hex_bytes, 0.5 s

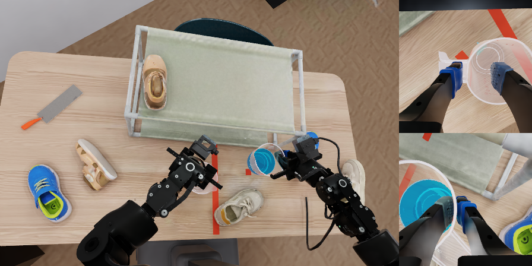R 354 729 154, -32 76 56, 92 10 39, 5. L 117 753 119, 21 95 23, 81 -4 -58, 33. Camera 864, 16 95 27, 99 -17 0

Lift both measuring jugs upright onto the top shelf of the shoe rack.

8107FD7EF8007FE802FFF6DF80177D8A09AA557A7A
